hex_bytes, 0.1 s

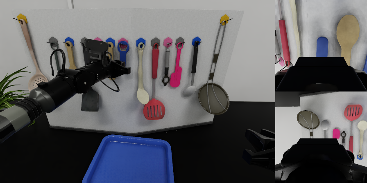R 283 236 252, 2 20 98, -100 -2 2, 30. L -75 141 537, 38 5 92, -92 0 38, 38. Camera 549, 0 43 90, 100 0 0

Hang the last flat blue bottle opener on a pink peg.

800800800800800800A4682383170F7E981F7FF903
